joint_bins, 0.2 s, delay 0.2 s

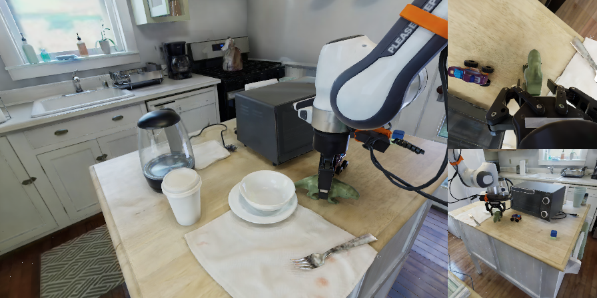R joints -3 21 3 -131 -3 151 -24, 521 0 29, -3 0 -100, -45 89 1, 73. Camera 297 468 413, 71 -52 -47, -62 -78 -8

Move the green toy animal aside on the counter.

130 128 127 128 126 129 130 93
